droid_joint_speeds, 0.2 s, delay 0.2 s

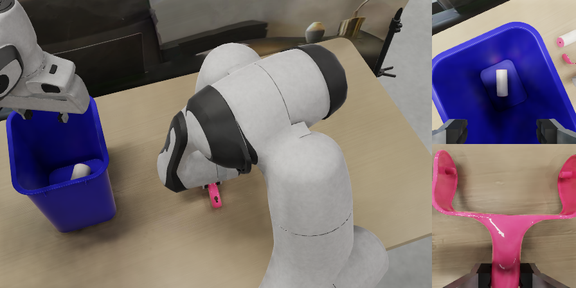R joints 19 19 -9 -149 14 163 42, 404 -170 31, -8 1 -100, -1 -100 -1, 23. L joints 83 46 -105 -125 46 105 28, 498 152 319, 0 0 -100, -41 -91 0, 61. Camera -190 12 1098, 54 -18 -82, -31 -95 0

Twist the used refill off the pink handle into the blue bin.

[0.00, 0.00, 0.00, 0.00, 0.00, 0.00, 0.00, 0.45, 0.00, 0.00, 0.00, 0.00, 0.00, 0.00, 0.00, 0.21]
